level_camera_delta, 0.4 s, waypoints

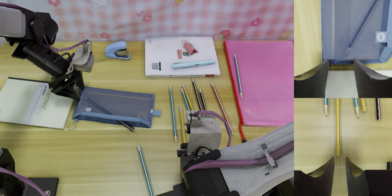R 105 548 188, 1 70 71, 100 -2 1, 19. L -197 566 426, 64 76 -8, -11 -2 -99, 42. Camera 590, 0 82 58, 100 0 0

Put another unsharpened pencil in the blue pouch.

R495507517500500501508 L491522482493500507499
